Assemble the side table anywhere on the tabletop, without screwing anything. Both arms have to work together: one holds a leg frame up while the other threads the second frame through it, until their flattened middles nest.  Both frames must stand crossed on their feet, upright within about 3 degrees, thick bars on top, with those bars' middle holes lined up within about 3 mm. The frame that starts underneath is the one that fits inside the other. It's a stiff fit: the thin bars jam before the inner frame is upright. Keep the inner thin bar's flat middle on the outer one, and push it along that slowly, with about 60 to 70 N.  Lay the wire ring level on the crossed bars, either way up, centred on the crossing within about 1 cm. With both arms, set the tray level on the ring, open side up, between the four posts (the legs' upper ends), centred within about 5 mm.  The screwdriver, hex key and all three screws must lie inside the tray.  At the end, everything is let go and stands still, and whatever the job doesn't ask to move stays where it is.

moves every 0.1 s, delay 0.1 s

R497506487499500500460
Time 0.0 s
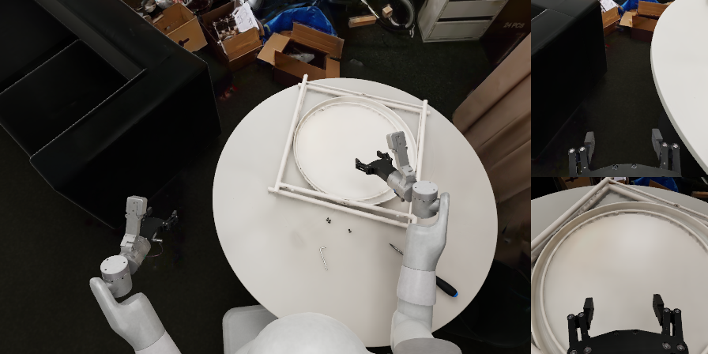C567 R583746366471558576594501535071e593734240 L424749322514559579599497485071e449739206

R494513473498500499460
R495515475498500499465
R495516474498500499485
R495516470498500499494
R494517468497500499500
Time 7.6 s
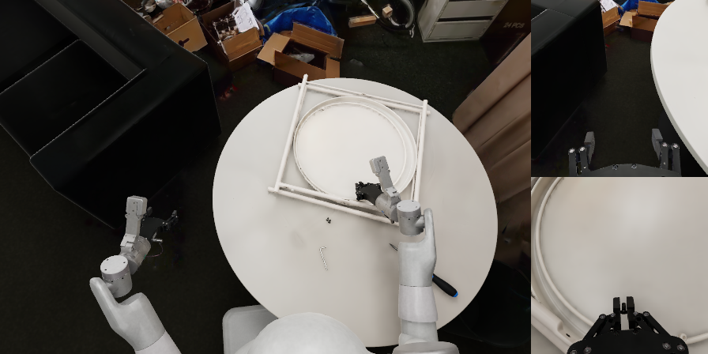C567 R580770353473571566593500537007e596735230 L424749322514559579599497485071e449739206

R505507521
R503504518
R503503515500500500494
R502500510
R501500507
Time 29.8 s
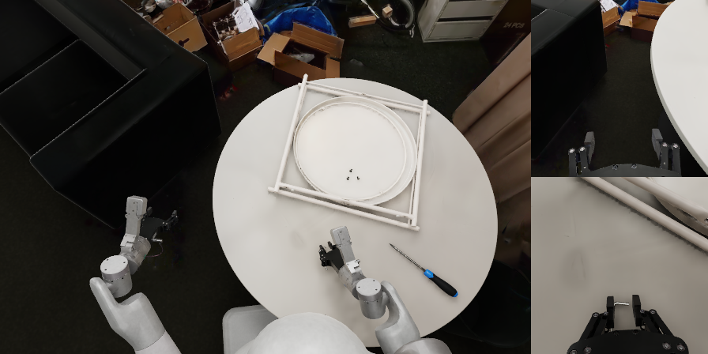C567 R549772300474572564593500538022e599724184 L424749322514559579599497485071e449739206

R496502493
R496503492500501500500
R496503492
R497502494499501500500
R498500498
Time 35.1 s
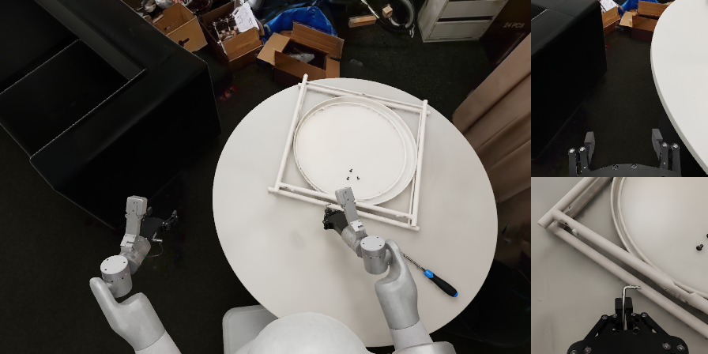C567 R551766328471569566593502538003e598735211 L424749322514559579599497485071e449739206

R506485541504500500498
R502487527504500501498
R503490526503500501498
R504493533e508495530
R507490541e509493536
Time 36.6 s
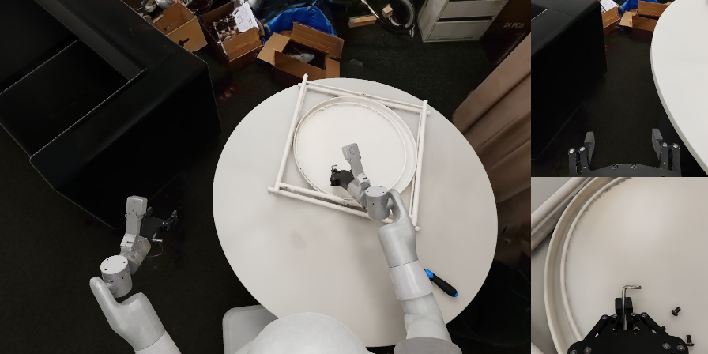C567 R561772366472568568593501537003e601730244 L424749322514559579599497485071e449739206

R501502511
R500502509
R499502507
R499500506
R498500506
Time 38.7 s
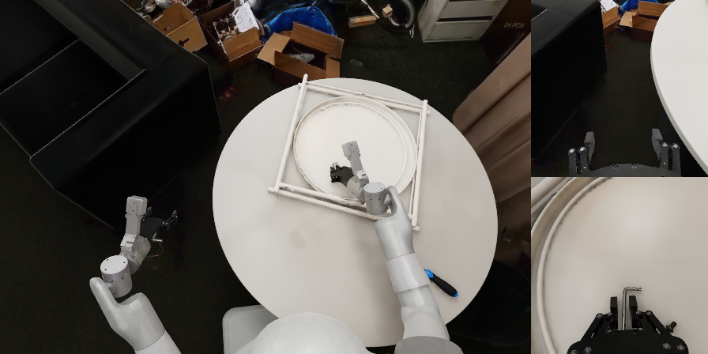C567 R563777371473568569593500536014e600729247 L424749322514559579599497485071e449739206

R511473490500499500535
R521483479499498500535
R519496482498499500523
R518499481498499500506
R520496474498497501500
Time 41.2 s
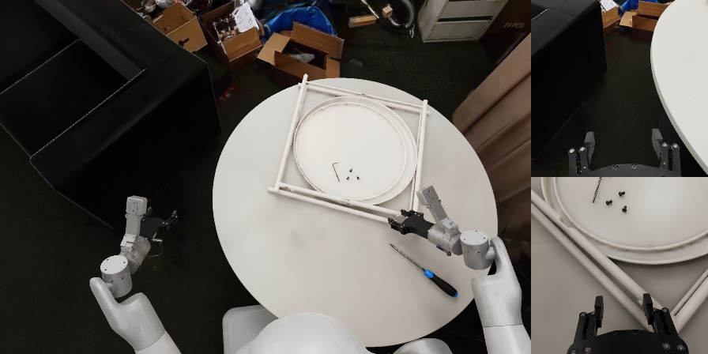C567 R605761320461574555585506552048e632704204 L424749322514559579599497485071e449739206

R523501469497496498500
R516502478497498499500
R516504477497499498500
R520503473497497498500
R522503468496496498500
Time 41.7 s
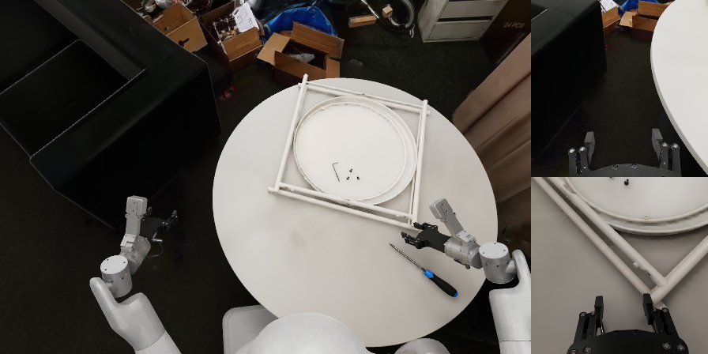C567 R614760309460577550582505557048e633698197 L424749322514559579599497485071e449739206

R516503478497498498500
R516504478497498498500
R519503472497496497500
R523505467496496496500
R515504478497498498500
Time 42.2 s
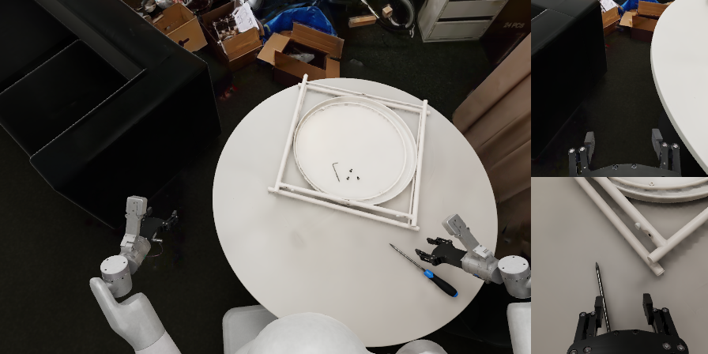C567 R623761296461581544578504563048e632693190 L424749322514559579599497485071e449739206

R515505478497497497500
R518505472496495495500
R519506470496496495500
R514504478497497497500
R511504481497497498500e502486495
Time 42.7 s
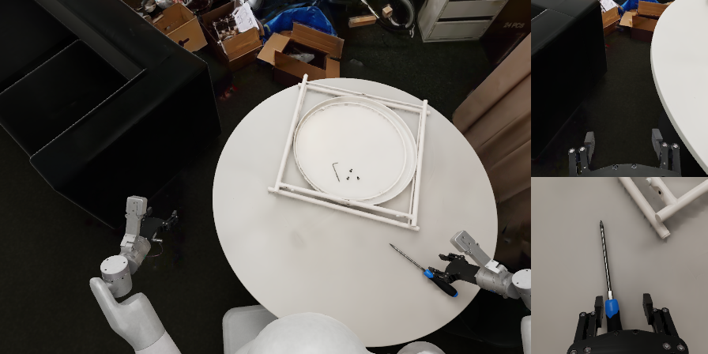C567 R631763284464586537573502568048e631688185 L424749322514559579599497485071e449739206

R510504484498497497500e502486496
R510505485497498497500
R508504488498498497500
R506502490498498498500
R505502491
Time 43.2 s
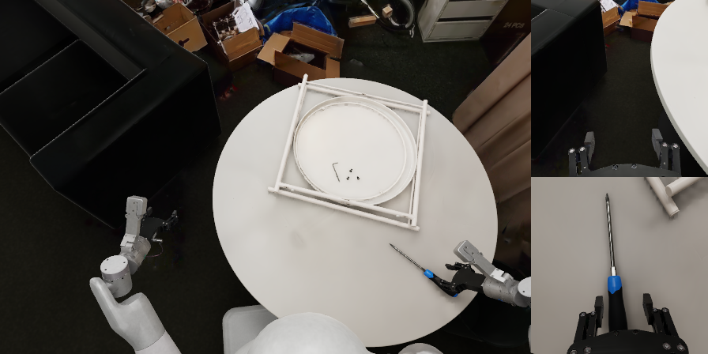C567 R635765278466588532570501572048e632684183 L424749322514559579599497485071e449739206

R505502492499499499500
R505502492499499498500
R505501492
R503501494499499499500
R502501496
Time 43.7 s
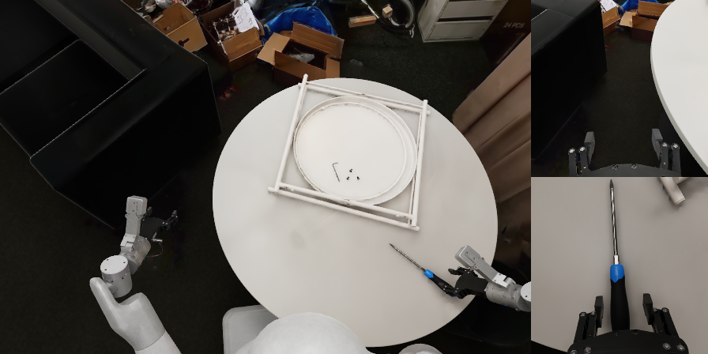C567 R637766274468589531568500573048e631683182 L424749322514559579599497485071e449739206

hold
hold
hold
R497509502
R493517504
R493516504
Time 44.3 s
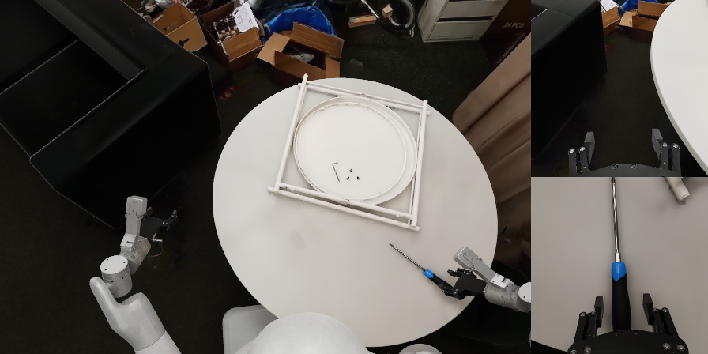C567 R637769274468590530568500573048e631683182 L424749322514559579599497485071e449739206

R496513503
R497512503
R497511502
R498509502
R499508502500499500500
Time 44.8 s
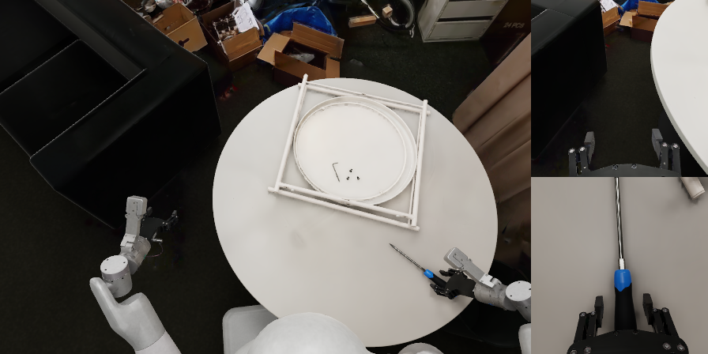C567 R634775274468590530568500573048e632685184 L424749322514559579599497485071e449739206

R499507502
R500507502
R500507502
R500505502
R500502501501500500460
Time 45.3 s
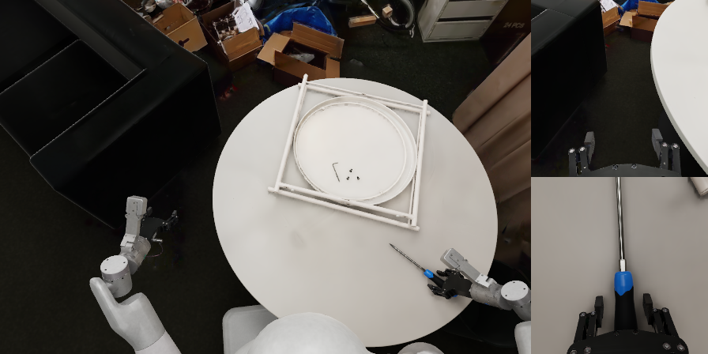C567 R634779275467590529567500574048e632686186 L424749322514559579599497485071e449739206

R500500501501500500460
R500501500500500500465
R500501500500500500477
R500500500500500500477
R500500500500500500477
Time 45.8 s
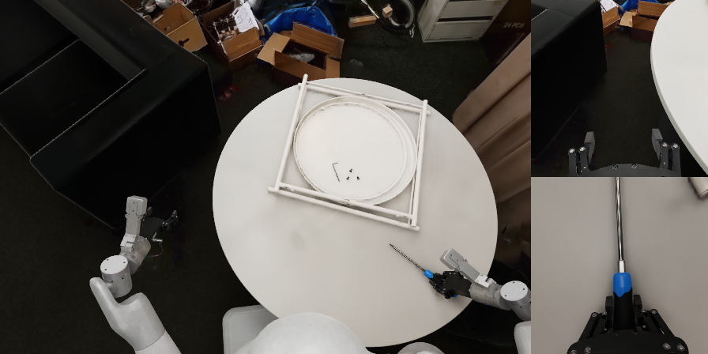C567 R634779275467590530567500574024e632686185 L424749322514559579599497485071e449739206

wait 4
R500480500
R500460500
R499455503
R498460503500501500490
R493472516502505500490
R488483527504507501490
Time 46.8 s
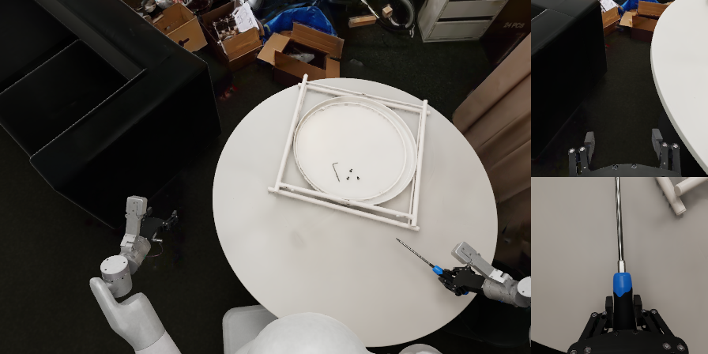C567 R634762277468590530569500573024e632683183 L424749322514559579599497485071e449739206

R489490522504504501490
R488494525504505501490
R485496531504507501490
R482494536505507502490
R488495524504504501490
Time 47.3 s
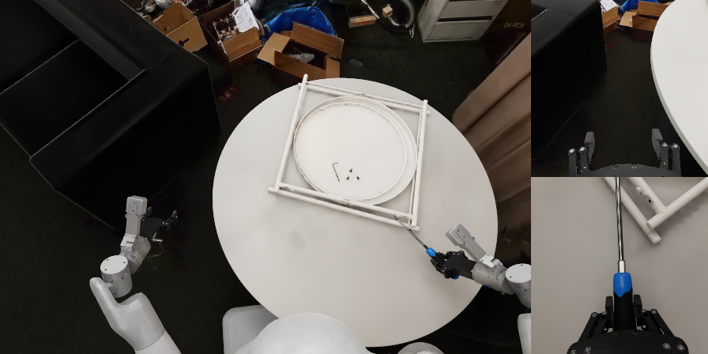C567 R628759290472587539578497563024e632687186 L424749322514559579599497485071e449739206

R488496524503504501490
R486497531504506501490
R482495537505506501490e501521519
R488495525503504501490e500517513
R488494527504504501490
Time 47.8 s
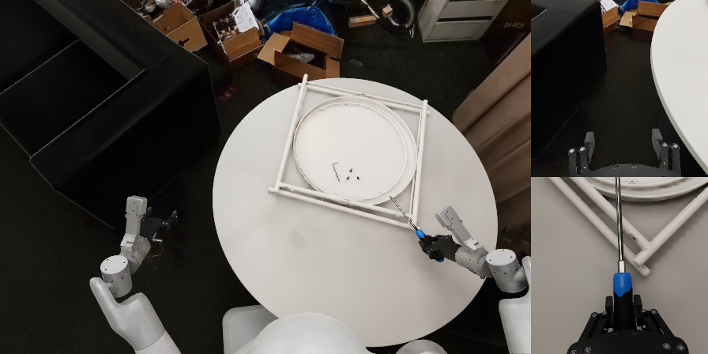C567 R622759303475585546584495554024e633693193 L424749322514559579599497485071e449739206

R487497532504506501490
R483496537505506502490
R489495525504503501490
R489495525503503501490
R488498531502505501490
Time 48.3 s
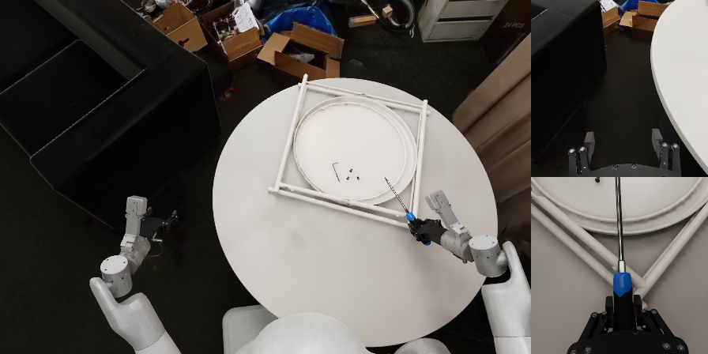C567 R617759316478582553589494545024e633700201 L424749322514559579599497485071e449739206

R485496538503504501490
R490494527503502501490
R490494526503502501490
R489497531502503500490
R485496538502503501490
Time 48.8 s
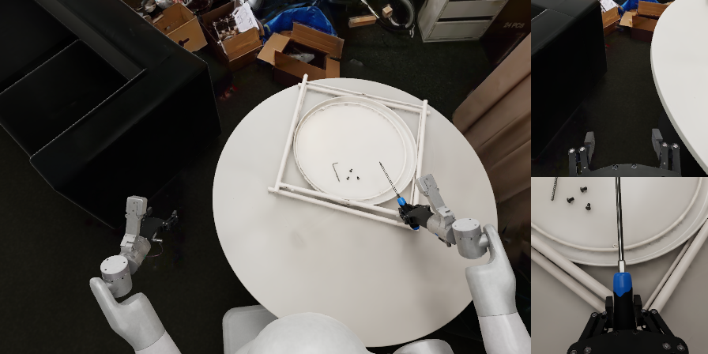C567 R611760329482581556592494539024e633706213 L424749322514559579599497485071e449739206

R490494527502502501490
R491494527e500500524
R490498532e500499532
R489496538
R492493527
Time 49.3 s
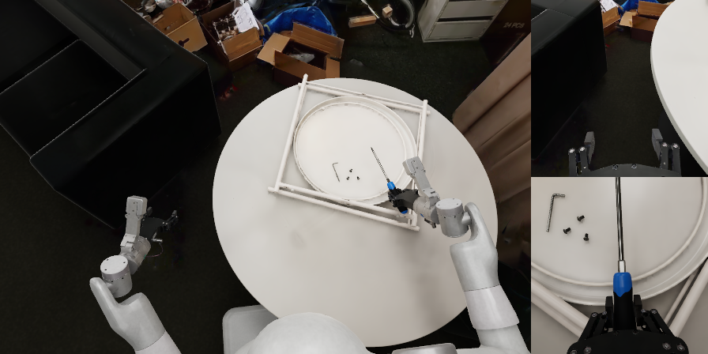C567 R606761343483581556593494537024e631709227 L424749322514559579599497485071e449739206

R492494527500499501490
R491499532498498501490
R488496539499497501490
R491493528
R492493528500497501490
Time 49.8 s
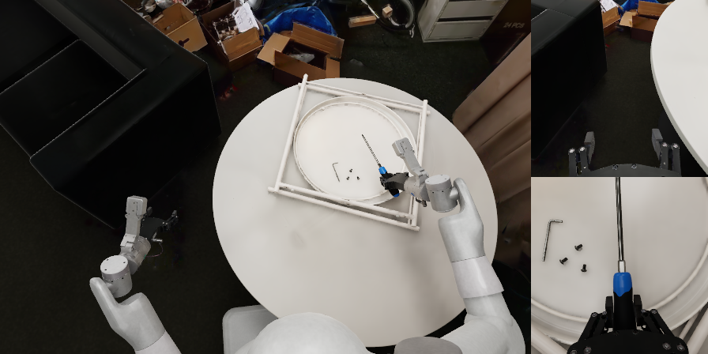C567 R601762357481582553592495540024e627709243 L424749322514559579599497485071e449739206

R491499532497495500490e491485539
R489498539497494500490e485482547
R493492529499496501490
R492494529499496501490
R491503533497494500490
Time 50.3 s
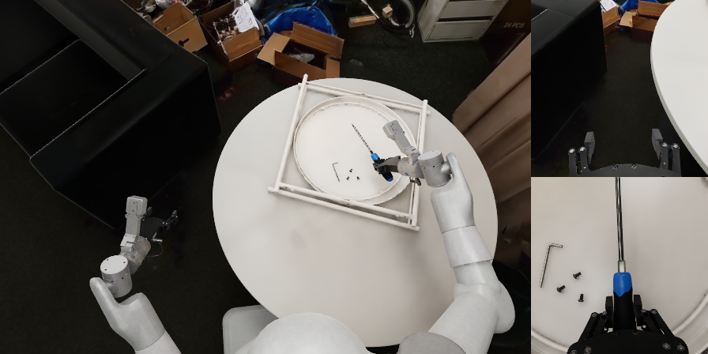C567 R598764370477585547588498548024e621704260 L424749322514559579599497485071e449739206

R489501530497495501490
R491504521
R495513512500499501490
R496518505
R496510503500499500490
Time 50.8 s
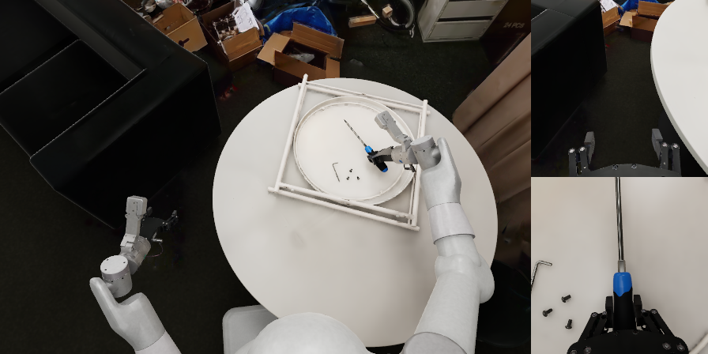C567 R596770379474587542585500552024e611700272 L424749322514559579599497485071e449739206

R497508502
R498508502
R498508501
R497507501
R498507501
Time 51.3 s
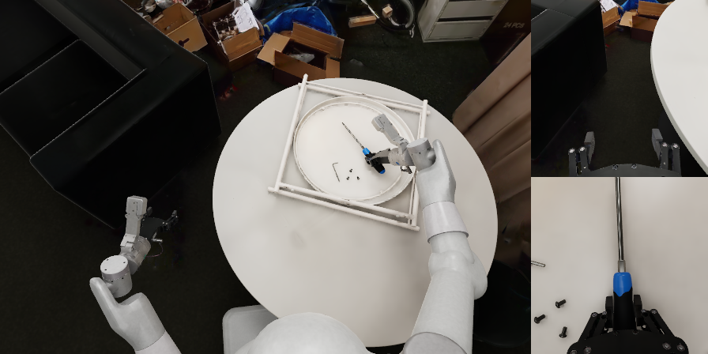C567 R595775380474587542585500553024e608701274 L424749322514559579599497485071e449739206

R498508500
R498508500
R498506500
R499503500500500501514
R499501500500500501512
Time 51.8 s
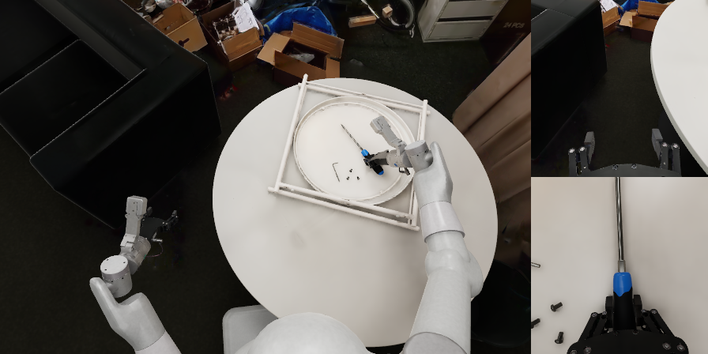C567 R595778380474587542585499553025e607701274 L424749322514559579599497485071e449739206

R498501499500500500510
R497500500
hold
hold
hold
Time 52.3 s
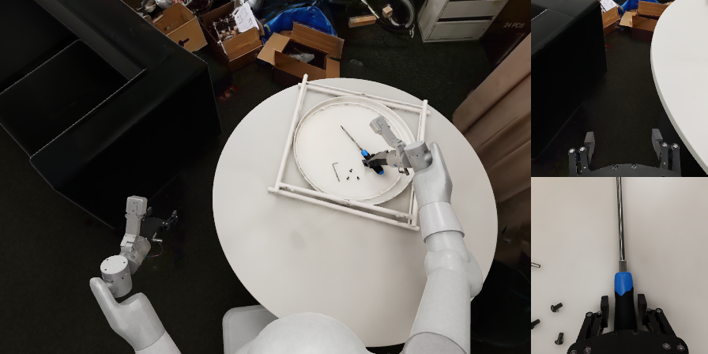C567 R595778380474587542585499553035e607701274 L424749322514559579599497485071e449739206

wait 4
R500488500 L501500515500500500460
R500477500 L502500530500500500460
R502474501 L503498534500500500471
R501477489501503505500 L502497532500502500489
R500480478502506510500 L500497532499503499500
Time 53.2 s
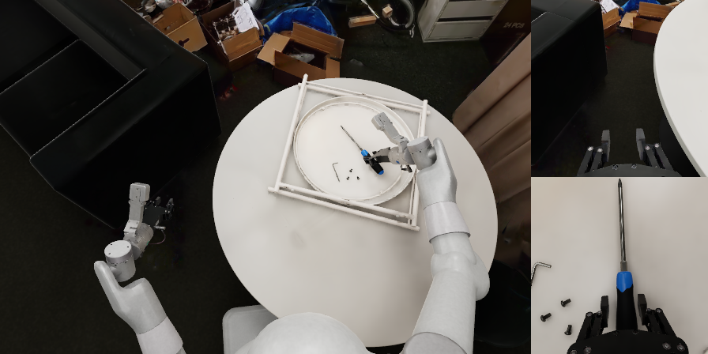C567 R593770379473586542585501553035e611701271 L424749332514560579599496485032e446739214

R506491466502507511500 L496494518496508498500
R505496462501508512500 L493491504494513497500
R505501469500506508500 L489492499496510498500
R503502469500507508500 L495493497495510497500
R500498465501509512500 L502494494493513496500
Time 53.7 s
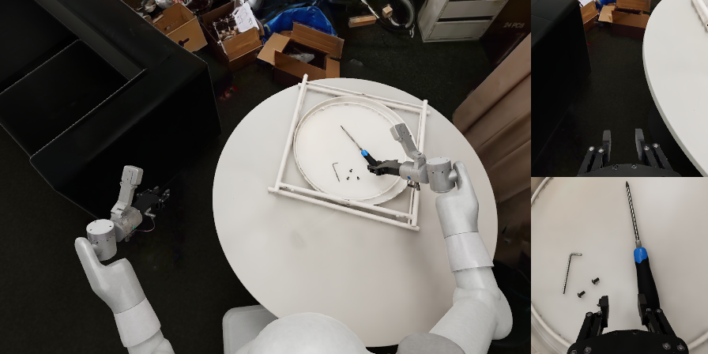C567 R593763366462578550589517542035e623707253 L423746337530564571595489469031e432733223

R503502471500506508500 L499495497495509498500e464479501
R503505472500506508500 L513500501495506497500e475484502
R499498471502510513500 L527506500492507496500
R499502471501510512500 L535505504495505496500
R497506475499507509500 L534505507497502497500
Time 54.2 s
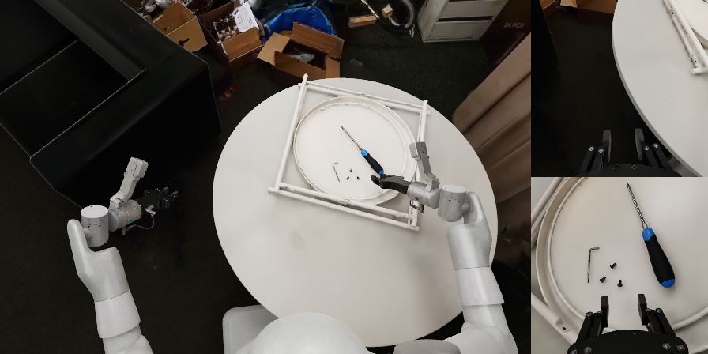C567 R594760353455567559589535529035e626714235 L431746336545568558588478457031e421726226

R497502480500507509500 L537506507497501496500e505501507
R498502487500505506500 L525503505498501498500e499498503
R498503488500505506500e498503482 L522505504498500500500
R498499488501507508500e496504480 L530505507498499498500
R498501485500508508500 L538506508498500497500
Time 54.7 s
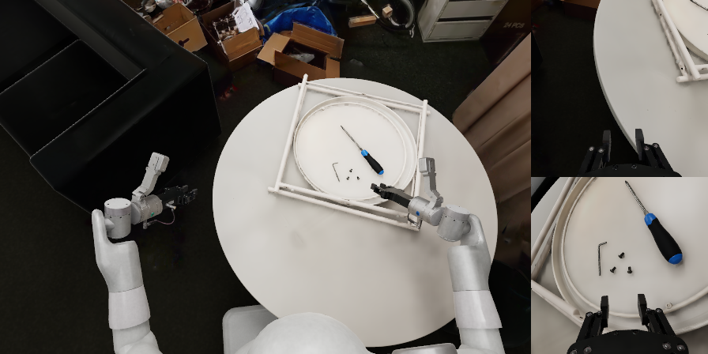C567 R593759346453560565586547519035e623719223 L445749339548569554586472458031e425727230

R498502489500505506500 L525504506
R497501491500505506500 L525503506499499498500
R497499491501507508500 L530505508499497498500
R496499489501508509500 L538506508499498497500
R498501491500505506500 L526504505
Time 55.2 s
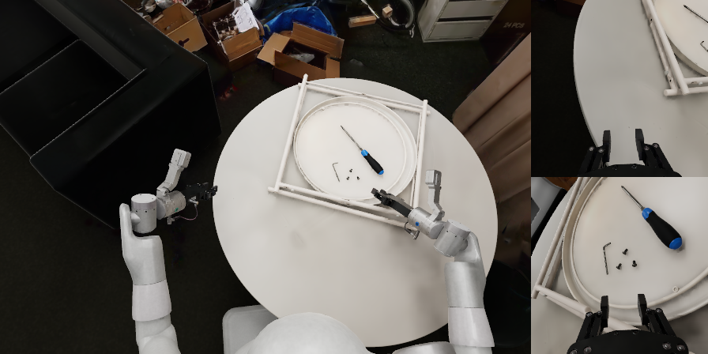C567 R592758341454553571581558510035e618723214 L460752343549568554586468461031e436731234

R497501492500505506500 L525505505499499498500
R497499493501508507500 L529508508499497499500
R496499491501509509500 L537508508498497497500
R497500493500505506500e491503488 L528505504498498497500
R498501494500505506500e491503489 L528503505499498496500
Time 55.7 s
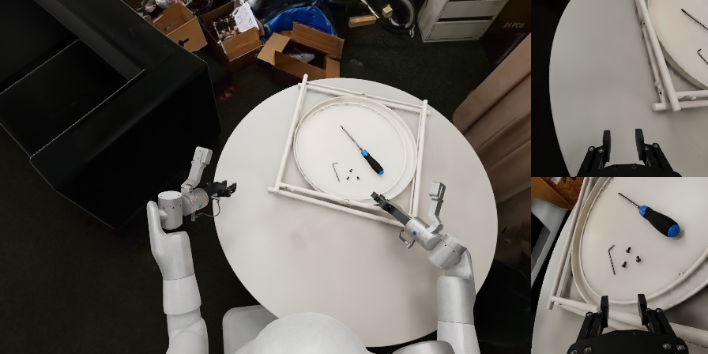C567 R591758337456547577574568501035e610728206 L474756347549568555587466465031e453734237

R497499494501507507500 L530506508499497497500
R496500492501509509500 L536508508498497498500
R497500494500506506500 L525505505
R499501497499502502500e494502496 L511501502e502500500
Re499500500 Le493501499
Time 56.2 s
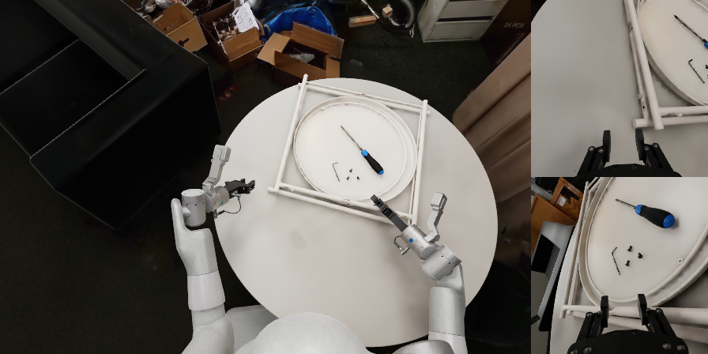C567 R590758334460542582566575494035e604730201 L488758350549567555587462469031e467734239

hold
hold
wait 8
L501499501e500500500
L503498503502501500500e499500501
L508495505503502499500e496500501
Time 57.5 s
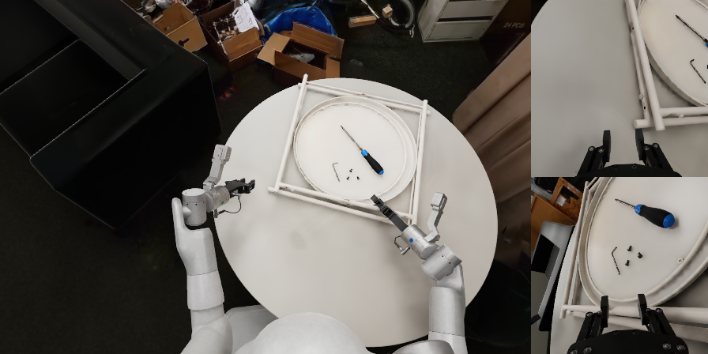C567 R590758334460542582566575493035e604730201 L488758350549567555587462469031e466734239

L509494506503502500500e494499502
L512492508504502501500e494499503
L515491510505502501500e493499503
L517491510506503500500e491498504
L517491510506503500500e490498504
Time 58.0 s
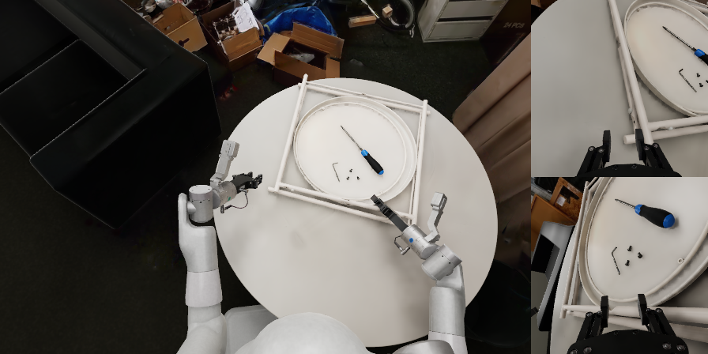C567 R590758334460542582566575493035e604730201 L494754354551563558586464463031e463733241

L518493509504502500500e489497505
L519494508504501500500e489497506
L518495507503500500500e489497505
L517498506502500499500e488496506
L516501505501499499500e488496506
